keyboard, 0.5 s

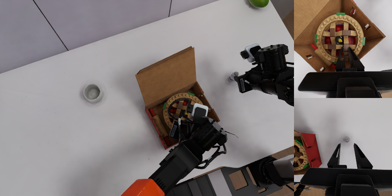R 309 761 276, -16 88 45, 94 0 35, 39. L 132 787 125, 12 83 55, 96 5 -29, 13. Camera 843, 0 97 26, 100 0 0

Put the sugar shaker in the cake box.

L> a9 f4 s5 x13
